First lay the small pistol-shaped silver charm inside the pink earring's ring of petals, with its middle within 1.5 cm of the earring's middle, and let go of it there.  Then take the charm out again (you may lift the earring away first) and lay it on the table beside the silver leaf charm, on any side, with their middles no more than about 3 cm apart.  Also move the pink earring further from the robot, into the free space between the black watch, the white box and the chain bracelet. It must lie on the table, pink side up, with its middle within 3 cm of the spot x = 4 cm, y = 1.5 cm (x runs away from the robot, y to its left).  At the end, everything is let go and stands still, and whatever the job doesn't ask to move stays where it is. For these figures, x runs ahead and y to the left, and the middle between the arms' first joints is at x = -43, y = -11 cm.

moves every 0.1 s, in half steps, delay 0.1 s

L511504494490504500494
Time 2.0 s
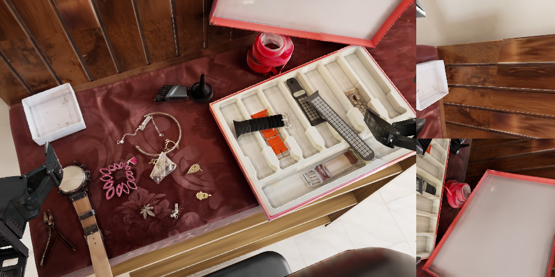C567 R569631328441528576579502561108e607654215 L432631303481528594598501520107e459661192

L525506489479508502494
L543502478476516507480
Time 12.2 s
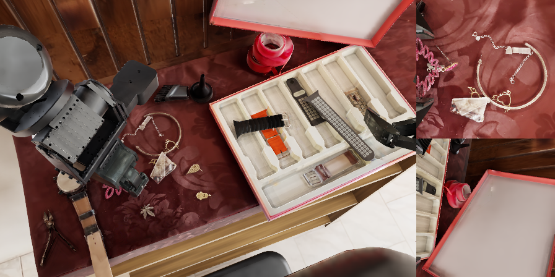C567 R569631328441528576579502561108e607654215 L466655297501600500589499455071e421574247

L448484567502470502490
L453506562502470500490e525490519
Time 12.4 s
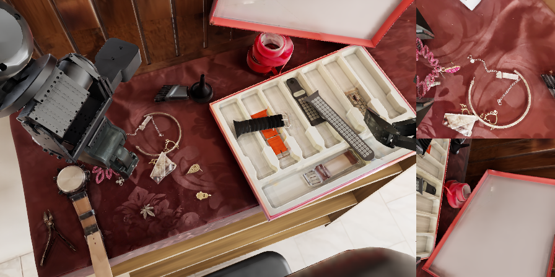C567 R569631328441528576579502561108e607654215 L461651303500600500593500464071e423572248

L468530538500480500490e517502516
L479538522501490504490
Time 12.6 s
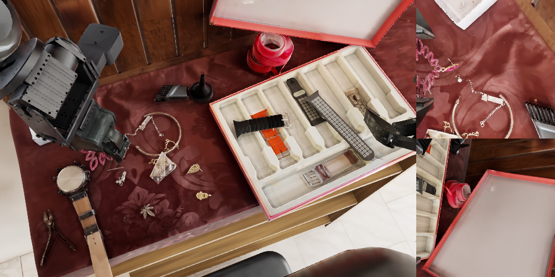C567 R569631328441528576579502561108e607654215 L457653308501600500596499473071e425572249

L495536505
L498528500
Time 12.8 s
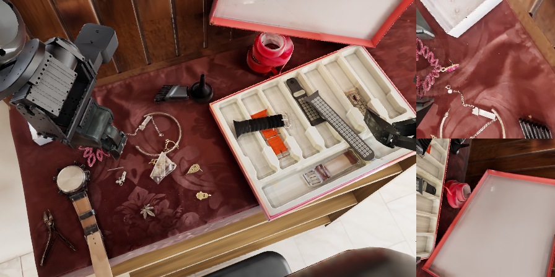C567 R569631328441528576579502561108e607654215 L456656310500600500597501475071e426573250

L498512500
L500504500
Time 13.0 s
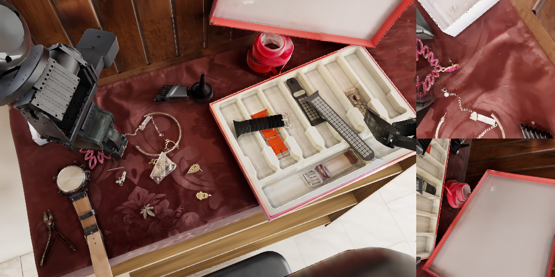C567 R569631328441528576579502561108e607654215 L456659310499600500597501475071e426574251

hold
hold
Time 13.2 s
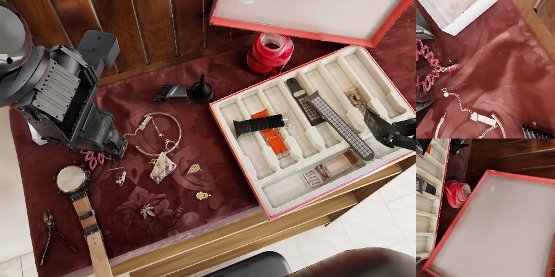C567 R569631328441528576579502561108e607654215 L456659310499600500597501475071e426574251

L500500500500500500514
L500498500500500500511
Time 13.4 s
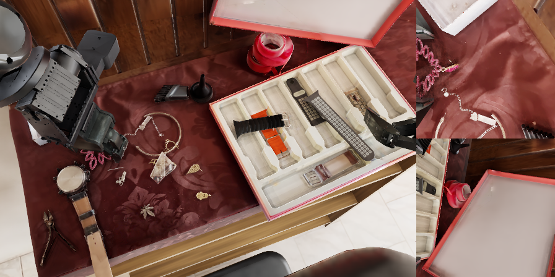C567 R569631328441528576579502561108e607654215 L456659310499600500597501475072e426574251

L500478500500500500509
L500460500
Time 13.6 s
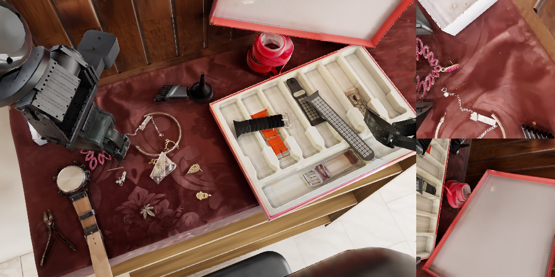C567 R569631328441528576579502561108e607654215 L456658310500600500597500475081e426574251

L508450489500506500483
L517452475500510500483e499452484
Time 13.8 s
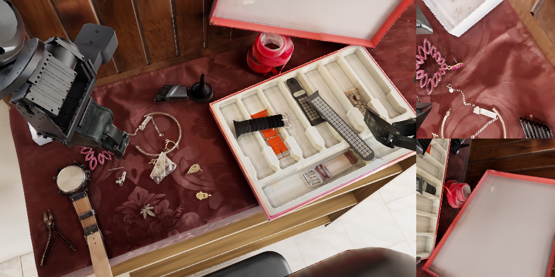C567 R569631328441528576579502561108e607654215 L456654309500600500597500475079e426571250

L529470459500516500463e492458480
L532486451502518502472
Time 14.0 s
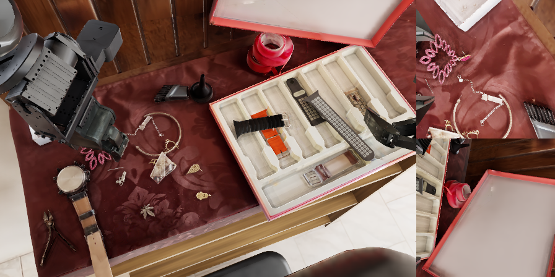C567 R569631328441528576579502561108e607654215 L459650307500600500596499471063e426567249

L535506446500518502465
L535516448500518500478
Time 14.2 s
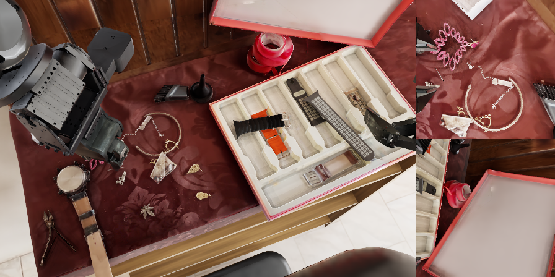C567 R569631328441528576579502561108e607654215 L462649302500600500594500465040e424565247

L523532466498512500487
L512544482
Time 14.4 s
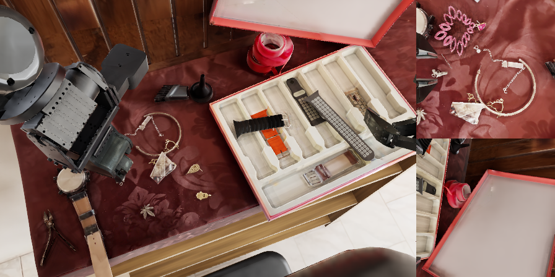C567 R569631328441528576579502561108e607654215 L465651297500600500592500460024e423566246

L505540493
L503530495
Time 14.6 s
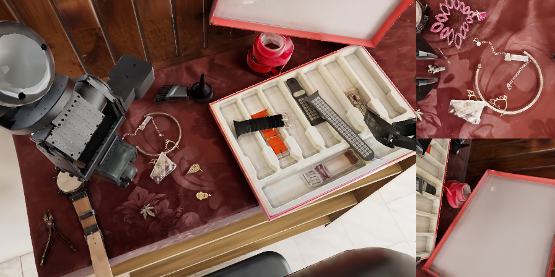C567 R569631328441528576579502561108e607654215 L466655296500600500591500459023e423568246

L500516498
L501506496
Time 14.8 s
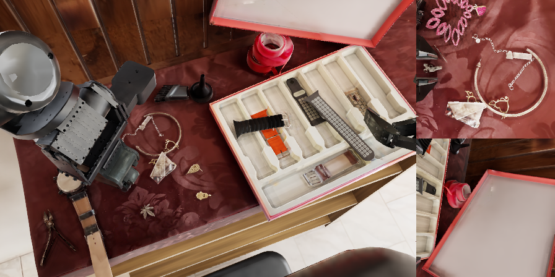C567 R569631328441528576579502561108e607654215 L466658296499600500591500459023e422569246

hold
hold
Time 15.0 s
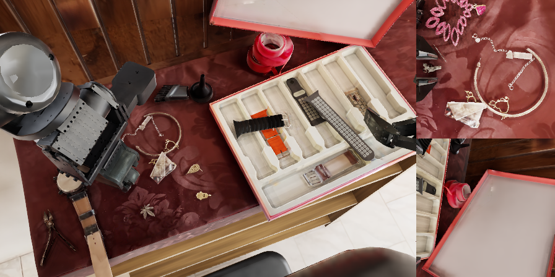C567 R569631328441528576579502561108e607654215 L466658296500600500591500459023e422569246

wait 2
L500502498500500500484
L500502498500500500484
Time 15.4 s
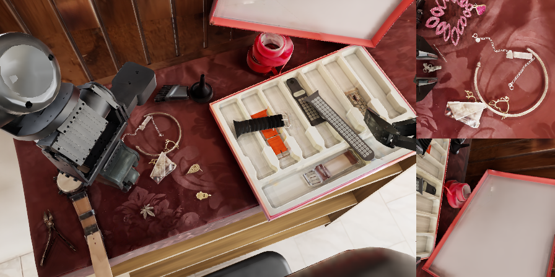C567 R569631328441528576579502561108e607654215 L466658296500600500591500459020e422569246

L500502498500500500490
hold
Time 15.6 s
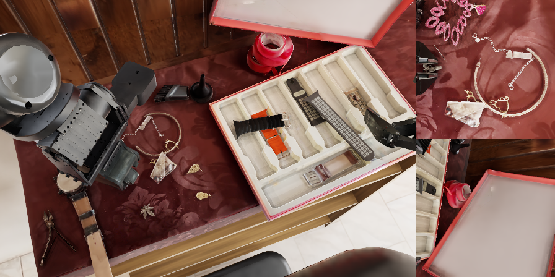C567 R569631328441528576579502561108e607654215 L466658296500600500591500459011e422569246

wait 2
L503488495
L504476491
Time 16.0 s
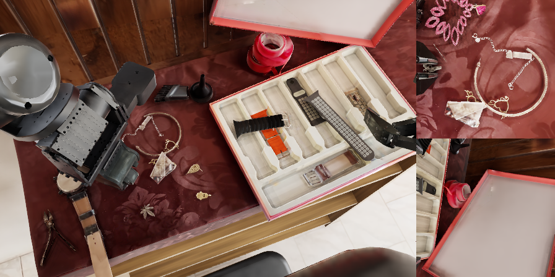C567 R569631328441528576579502561108e607654215 L467658296500600500591500459011e422569246

L513474468502496500490
L519480445502490500490
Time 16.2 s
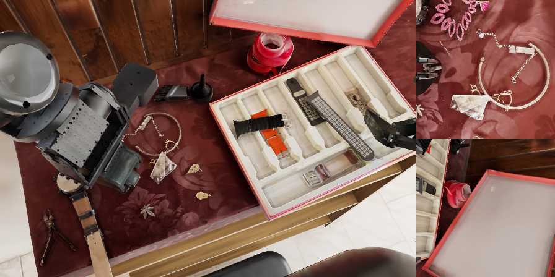C567 R569631328441528576579502561108e607654215 L468655294500600500591500459011e422568245

L521492435500492502490
L520496443500492502491
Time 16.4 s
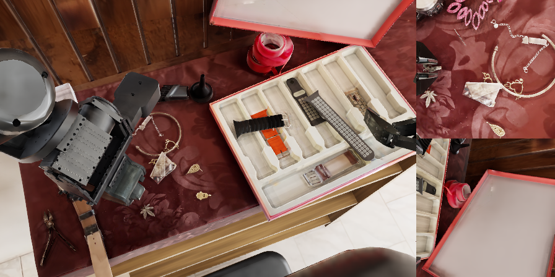C567 R569631328441528576579502561108e607654215 L470654288500600500593499463011e419566242

L516504458
L510508469502496500491
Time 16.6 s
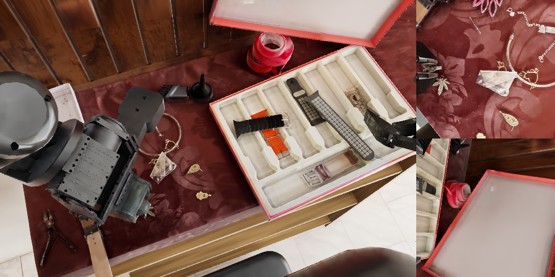C567 R569631328441528576579502561108e607654215 L473654282500600499594500465011e418565239

L503512486
L499512496
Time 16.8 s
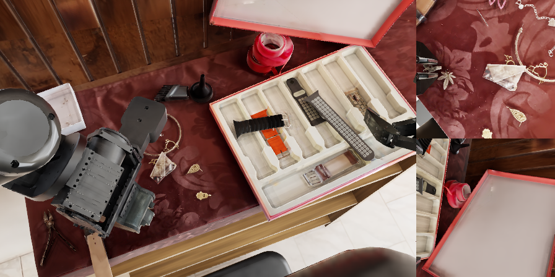C567 R569631328441528576579502561108e607654215 L474655279500600500594500466011e417565238

L497508504
hold
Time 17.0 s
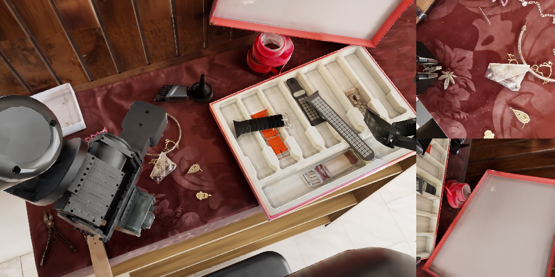C567 R569631328441528576579502561108e607654215 L473657279500600500594500466011e416565238

hold
hold
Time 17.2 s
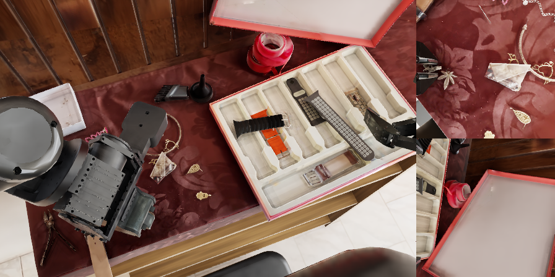C567 R569631328441528576579502561108e607654215 L473657279500600500594500466011e416566238

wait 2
L500498502500500500514
L500498502500500500507
L500496502500500500505
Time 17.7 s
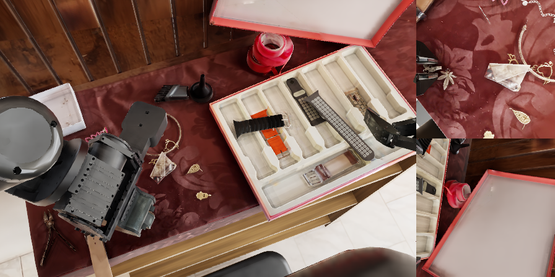C567 R569631328441528576579502561108e607654215 L473657279500600500594500466015e416566238

L500496500
L502482500500500500516
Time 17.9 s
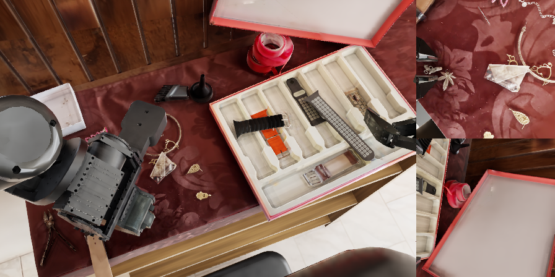C567 R569631328441528576579502561108e607654215 L473657279500600500594500466018e416565238

L502468500500500500516
L500448502502500500526
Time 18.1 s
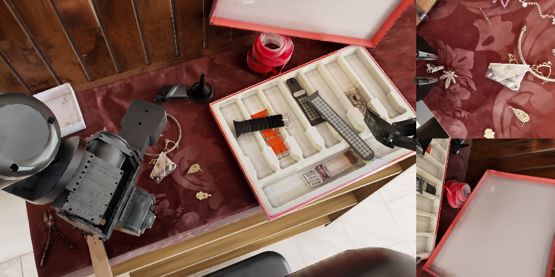C567 R569631328441528576579502561108e607654215 L474655279500600499594500466026e417564238

L499434504502500500518
L499440504502500500513
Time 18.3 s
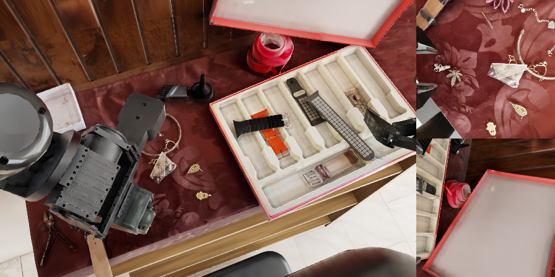C567 R569631328441528576579502561108e607654215 L474649279500600499594499466041e417561237

L497452505502500502505
L497464504e514462493
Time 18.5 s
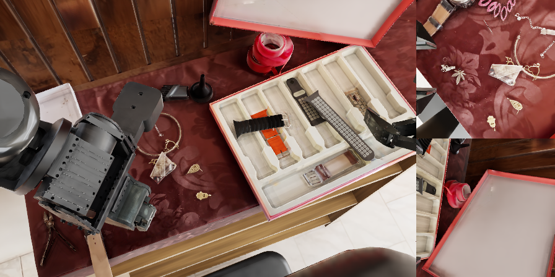C567 R569631328441528576579502561108e607654215 L474644279500600500594500466049e417558235

L499468504e516462491
L498482502
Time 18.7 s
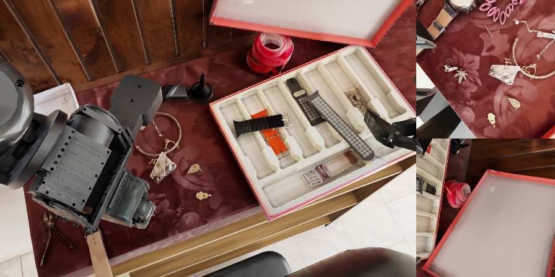C567 R569631328441528576579502561108e607654215 L474640279500600500594500466050e419555234

L500494500
hold
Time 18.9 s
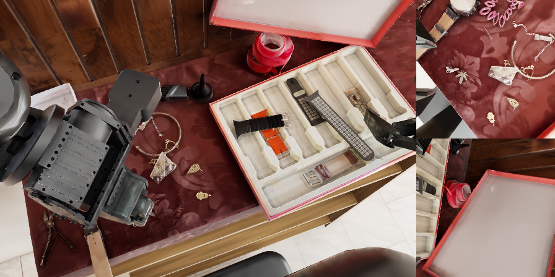C567 R569631328441528576579502561108e607654215 L473639280499600500594501466050e419553234

hold
hold
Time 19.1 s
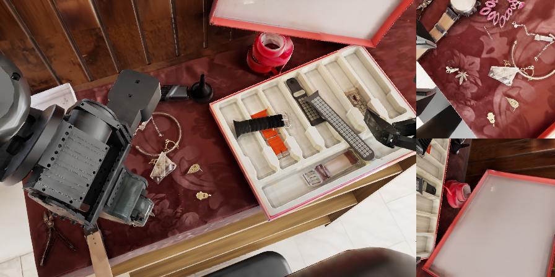C567 R569631328441528576579502561108e607654215 L473639280499600500594501467050e419553234

hold
hold
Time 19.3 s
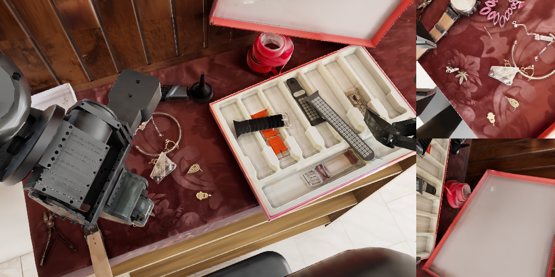C567 R569631328441528576579502561108e607654215 L473639279499600500594501467050e419553234

hold
hold
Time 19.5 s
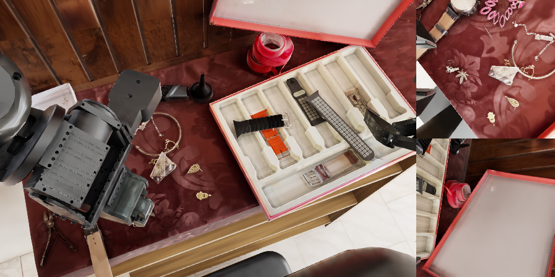C567 R569631328441528576579502561108e607654215 L473639279499600500594501466050e419553234

hold
hold
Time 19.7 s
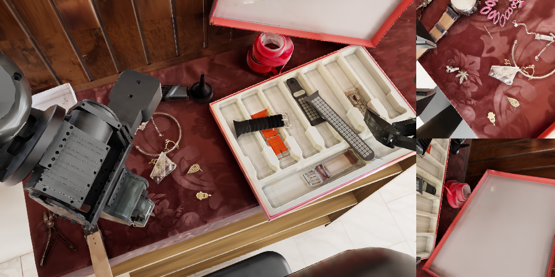C567 R569631328441528576579502561108e607654215 L473639279499600500594501466050e419553234

hold
hold
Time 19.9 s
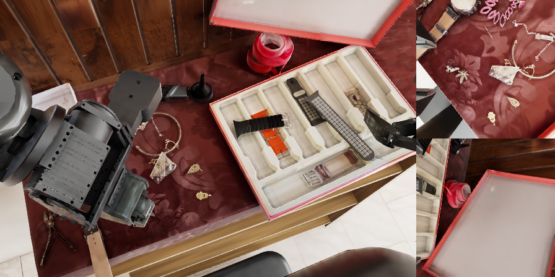C567 R569631328441528576579502561108e607654215 L473639279499600500594501466050e419553234

hold
hold
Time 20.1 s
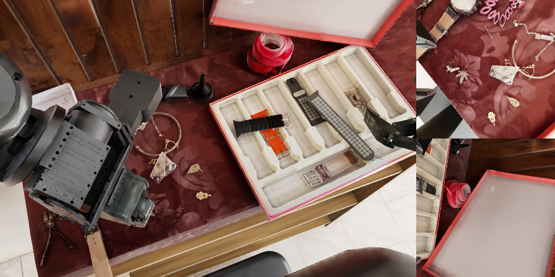C567 R569631328441528576579502561108e607654215 L473639279499600500594501466050e419553234

done
